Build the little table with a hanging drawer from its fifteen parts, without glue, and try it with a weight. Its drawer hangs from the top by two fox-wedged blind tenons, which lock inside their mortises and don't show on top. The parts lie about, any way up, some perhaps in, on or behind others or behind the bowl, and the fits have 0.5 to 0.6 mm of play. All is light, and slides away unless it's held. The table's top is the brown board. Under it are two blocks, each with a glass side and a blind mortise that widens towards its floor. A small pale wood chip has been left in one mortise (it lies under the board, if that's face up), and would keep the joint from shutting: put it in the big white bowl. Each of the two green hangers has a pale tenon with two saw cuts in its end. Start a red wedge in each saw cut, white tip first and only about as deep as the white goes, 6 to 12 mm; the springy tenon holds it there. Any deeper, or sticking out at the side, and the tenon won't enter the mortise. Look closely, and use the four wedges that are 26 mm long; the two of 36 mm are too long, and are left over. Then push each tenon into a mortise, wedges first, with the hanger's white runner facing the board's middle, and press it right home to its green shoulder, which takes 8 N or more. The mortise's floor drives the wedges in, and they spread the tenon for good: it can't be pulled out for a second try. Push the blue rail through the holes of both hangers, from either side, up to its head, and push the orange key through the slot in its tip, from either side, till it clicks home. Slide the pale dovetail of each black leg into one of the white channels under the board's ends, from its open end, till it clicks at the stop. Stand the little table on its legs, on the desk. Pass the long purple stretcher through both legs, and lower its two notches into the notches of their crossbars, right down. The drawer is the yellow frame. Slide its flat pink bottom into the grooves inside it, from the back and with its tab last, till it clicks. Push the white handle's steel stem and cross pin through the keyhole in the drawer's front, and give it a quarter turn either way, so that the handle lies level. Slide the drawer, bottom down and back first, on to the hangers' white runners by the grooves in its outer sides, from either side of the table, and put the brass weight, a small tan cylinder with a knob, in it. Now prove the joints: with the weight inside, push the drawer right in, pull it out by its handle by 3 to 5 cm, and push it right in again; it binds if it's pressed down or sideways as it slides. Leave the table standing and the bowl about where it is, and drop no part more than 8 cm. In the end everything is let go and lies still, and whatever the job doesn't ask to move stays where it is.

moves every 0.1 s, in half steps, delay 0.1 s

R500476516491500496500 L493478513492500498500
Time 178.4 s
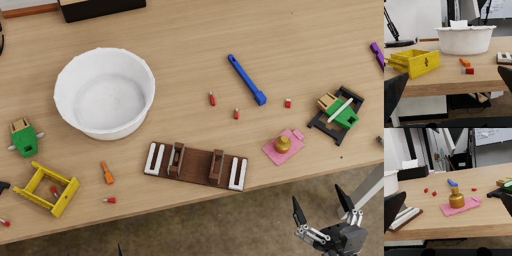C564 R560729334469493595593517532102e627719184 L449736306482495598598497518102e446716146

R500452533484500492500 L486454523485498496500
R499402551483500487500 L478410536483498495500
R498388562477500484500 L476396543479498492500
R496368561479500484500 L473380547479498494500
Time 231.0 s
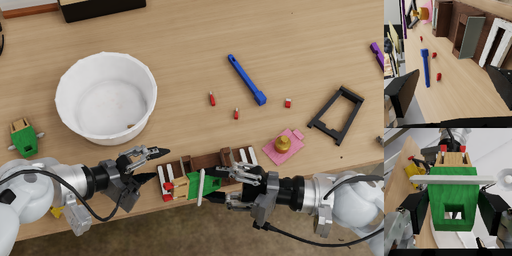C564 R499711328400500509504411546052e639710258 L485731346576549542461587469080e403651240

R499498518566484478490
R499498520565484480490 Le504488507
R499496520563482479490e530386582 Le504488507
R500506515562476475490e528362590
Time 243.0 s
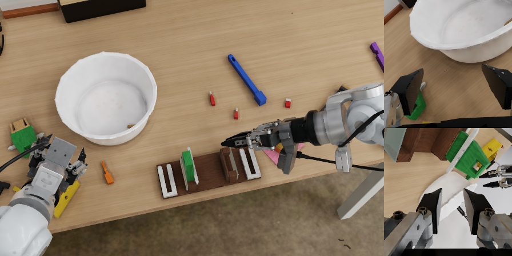C564 R514724354413548507457432440026e638653288 L431730359499558581591534476071e395655220

R510518511473530518500 L433518518482446475500
R508516510475530518500 L433516518482446475500
R505516512475530518500 L433516518482448475500
R503514511475530518500 L429514518481448476500
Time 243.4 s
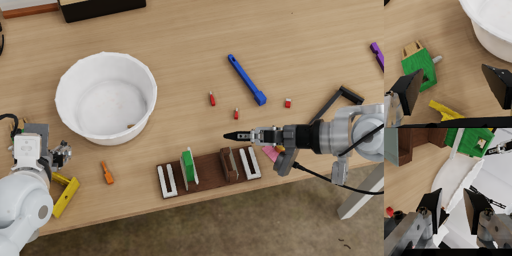C564 R515724358410538520457417464026e641657285 L417734362483572568598513511071e398657228

R503514511475530518500 L438512517485456479500
R504514509474528520500 L446510515488462482500
R504514509474528520500 L454510509491470487500e517486536
R505514512475530518500 L467506508492478490500e515480531
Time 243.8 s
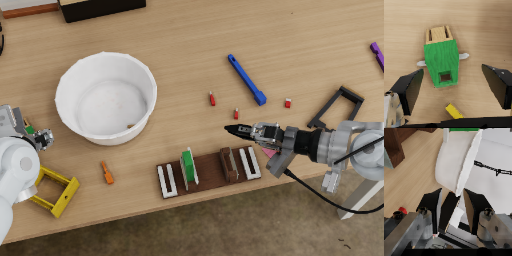C564 R516724363411529534465407489026e643661283 L407738364476582552592501540071e401658237

R504510509476528519500 L476500504497488497500
R502510507476528521500 L487498503
R504512509474528522500 L496502499
R502510507474528522500
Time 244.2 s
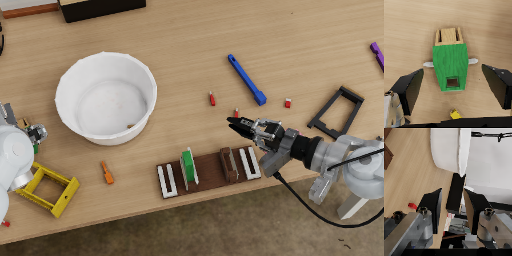C564 R517724367416523549480403511026e644664282 L403738365475584549589500546071e403656240

R500510500485516510500 Le503484505
R496510491495502503500 Le503484505
R501510496
R501510496
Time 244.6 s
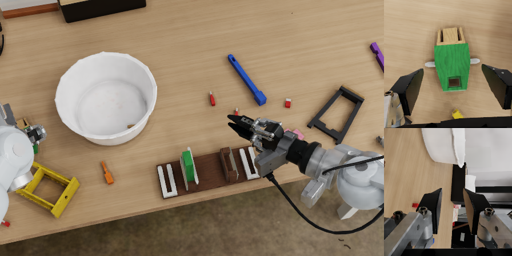C564 R517724368419521555488403521026e644665282 L403738365474583549588500547071e403654240

R503510497
R503510497
R501508498
R501504498
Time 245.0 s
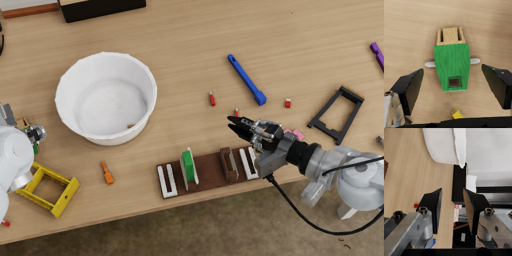C564 R517725368419522554488403521026e644666282 L403738365474583549588500547071e403654240

R502502501
R502500507489512510500
R503500513478524519500
R497498505475526522500
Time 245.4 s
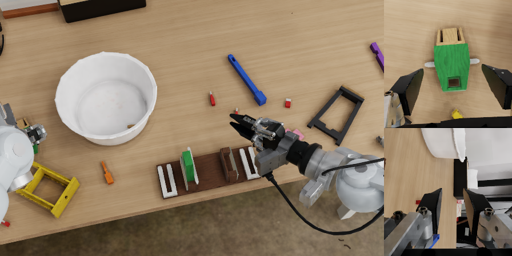C564 R518725370422521559495404527026e644667281 L403738365474583549588500547071e403654241

R493498502475526522500
R493498502475526524500 Le504480507
R492498500475524524500 Le504476507
R493500502475524524500 L496496501
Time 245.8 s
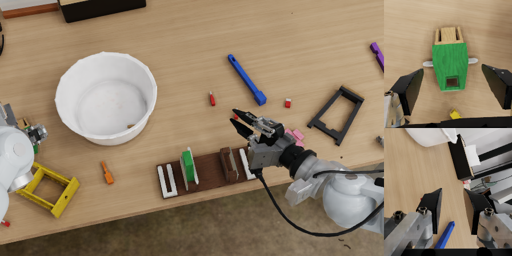C564 R519725373432521571518412544026e643670282 L403738365475584549588499547071e404652241

R493500502477524525500
R491502502477526525500
R491504502475526524500
R489504501475524524500e482540504
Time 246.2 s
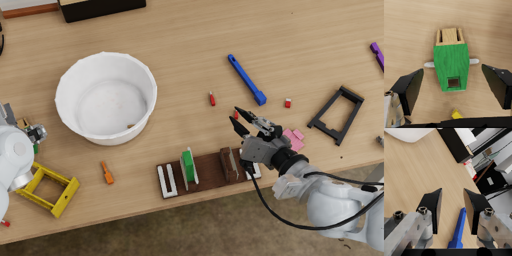C564 R519726375444524579543427552026e640675283 L403738365474584549589500546071e404651241

R493504504477526525500e481544503 Le505478505
R493508504477526525500 Le504478507
R491510504477526525500 L496498499
R494510507479528523500
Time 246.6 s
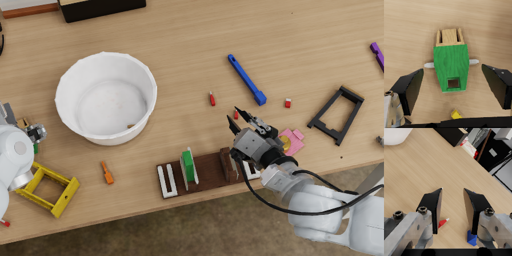C564 R519728377456530585566446553026e636683285 L403738365474583549589500546071e404649242

R494512507480528522500
R498516508480530522500
R500516508480530522500 Le505482505
R501520504480530520500 Le506480508
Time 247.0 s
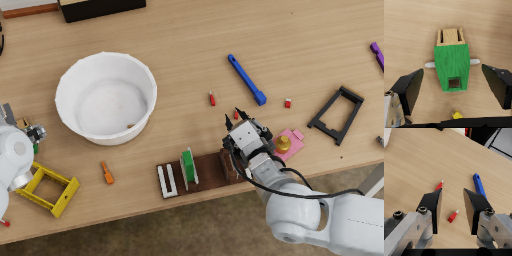C564 R519731378470537588584466543026e628691287 L403738365475584549588500547071e404648242

R505520505481532518500
R504522501481532518500
R506520500481532516500
R507520496481530516500e451546497
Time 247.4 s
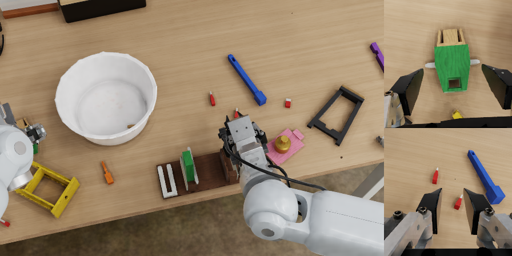C564 R521736378486547587595483525026e619699289 L403738365474583549588500547071e405646242

R507518496481530516500e452544495
R509522490480532513500 Le507484506
R507518489482530514500 Le507482506
R504514491487522511500
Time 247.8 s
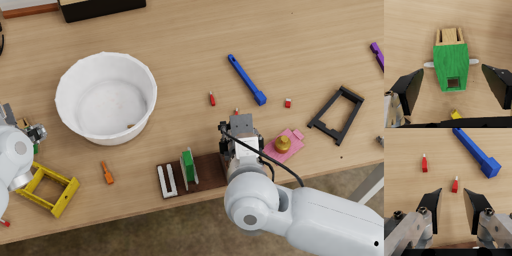C564 R524740377499558581600495504026e610706289 L403738365475583549588500547071e405645243

R507510496490518508500
R503506497493510504500
hold
hold
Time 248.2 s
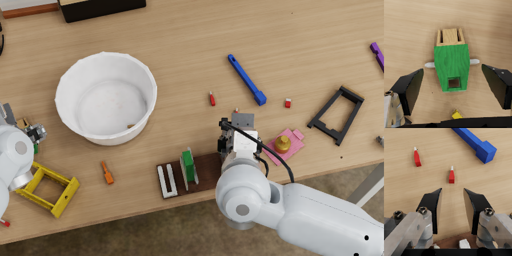C564 R525742375505564577600500494026e605709289 L403738365474583549588500547071e405644243

hold
hold
hold
R499516518500504500500 L494522513
R500532539500506500500 L489542526500498500500
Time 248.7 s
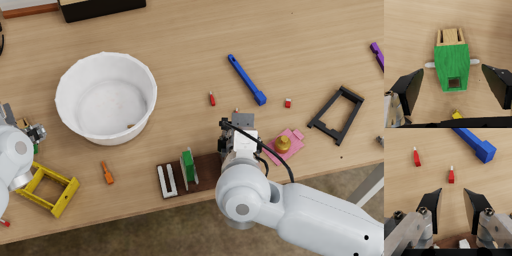C564 R525743376505564577600500493026e604709289 L403739365475583549589499546071e406644244

R503536544 L479550523
R508528541 L476544521
R505514528 L480528513
R503502519 L486518507
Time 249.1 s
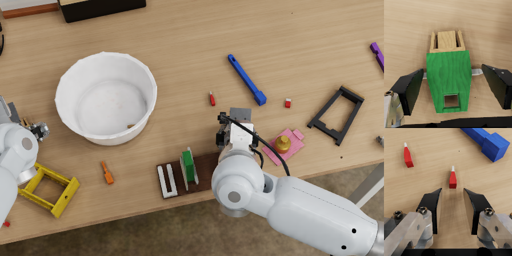C564 R525751383507565576600500491026e602710289 L401747370475584549588499547071e409648249

R496494514 L491508504
R499494510 L493504502
R500494506502500501473 L494502500499500502460
R499494504502500501473 L494502500499500502460
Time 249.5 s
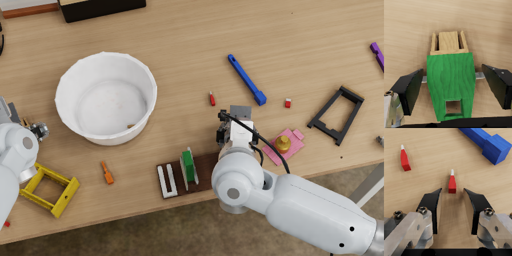C564 R525751384507564576600500491021e601709290 L400748371474583549588500547065e410650250

R501494504502500499485 L496502499500500500460
R501494504502500499493 L496502499500498500460
R501494504502500501493 L496502499500498500460
R501494504502502501493 L496502499500500500460
